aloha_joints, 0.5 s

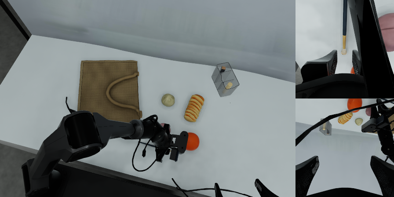R joints 4 0 -28 8 62 -11, 105 -261 321, 82 26 -51, -32 94 -4, 100. L joints -54 129 -73 -20 27 54, 225 -75 52, 1 -30 -95, 100 -2 2, 27. Camera 25 -40 909, 42 10 -90, 23 -97 0
[-0.948, 2.244, -1.275, -0.353, 0.468, 0.948, 0.27, 0.078, 0.002, -0.493, 0.135, 1.090, -0.184, 1.00]

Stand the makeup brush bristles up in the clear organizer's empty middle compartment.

[-0.877, 1.989, -1.085, -0.314, 0.517, 0.841, 0.28, 0.078, 0.002, -0.493, 0.135, 1.090, -0.184, 0.99]
